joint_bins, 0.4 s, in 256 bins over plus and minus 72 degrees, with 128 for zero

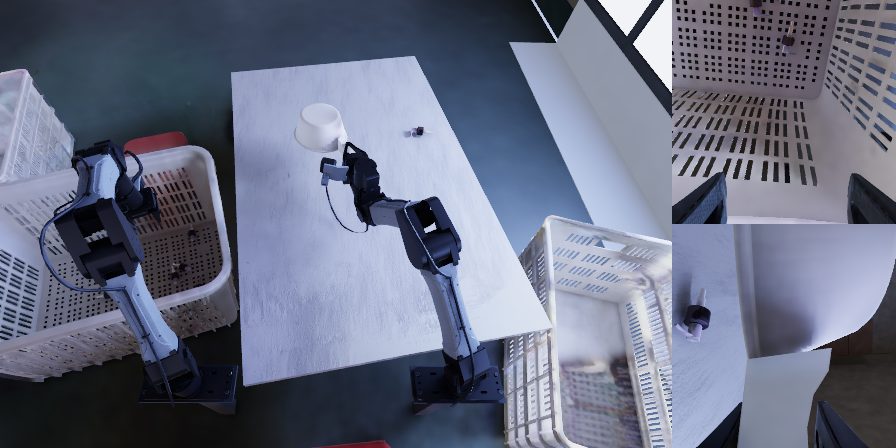R joints 24 141 93 45 11 -85, 626 -63 550, 97 23 -6, 7 -6 100, 33. L joints 24 126 111 -75 0 0, 391 485 512, 1 0 -100, 40 -92 0, 61. Camera -160 -10 1344, 55 -2 -83, 0 -100 2

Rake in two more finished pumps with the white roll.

128 128 128 128 127 128 0 128 128 128 128 128 128 160
